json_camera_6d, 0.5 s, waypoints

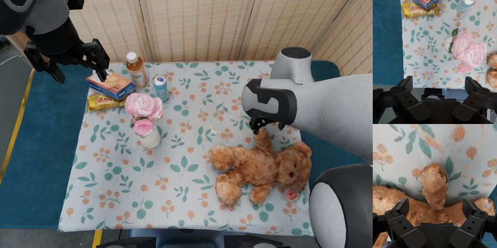R 295 21 823, 7 61 79, 98 -19 6, 85. L -234 -103 512, 2 47 88, 100 -4 0, 85. Camera 880, -2 -39 -92
{"right": {"position": [0.295, 0.021, 0.823], "rotation": [-0.185, -0.769, 0.612, 0.980, -0.191, 0.057], "gripper": 0.085}, "left": {"position": [-0.234, -0.103, 0.512], "rotation": [-0.041, -0.881, 0.472, 0.999, -0.043, 0.005], "gripper": 0.085}}

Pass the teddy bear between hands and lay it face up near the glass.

{"right": {"position": [0.300, 0.054, 0.863], "rotation": [-0.183, -0.766, 0.617, 0.981, -0.187, 0.059], "gripper": 0.085}, "left": {"position": [-0.233, -0.101, 0.512], "rotation": [-0.039, -0.881, 0.471, 0.999, -0.043, 0.002], "gripper": 0.085}}
